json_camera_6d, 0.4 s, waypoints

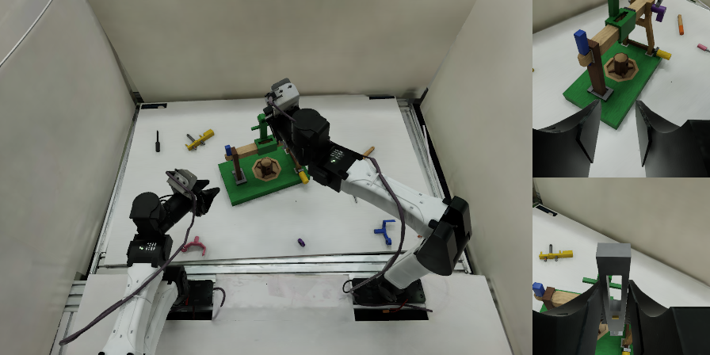R 22 -169 790, -42 -74 53, 88 -48 3, 24. L -155 23 851, 62 -64 46, 79 51 -35, 36. Camera 964, -3 -53 -85
{"right": {"position": [0.022, -0.169, 0.790], "rotation": [-0.237, -0.479, -0.845, 0.877, -0.480, 0.026], "gripper": 0.024}, "left": {"position": [-0.155, 0.023, 0.851], "rotation": [0.012, -0.581, -0.813, 0.787, 0.507, -0.351], "gripper": 0.036}}

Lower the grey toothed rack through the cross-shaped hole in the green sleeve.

{"right": {"position": [0.005, -0.210, 0.807], "rotation": [-0.055, -0.522, -0.851, 0.930, -0.337, 0.147], "gripper": 0.000}, "left": {"position": [-0.155, 0.023, 0.851], "rotation": [0.012, -0.581, -0.814, 0.787, 0.507, -0.351], "gripper": 0.035}}
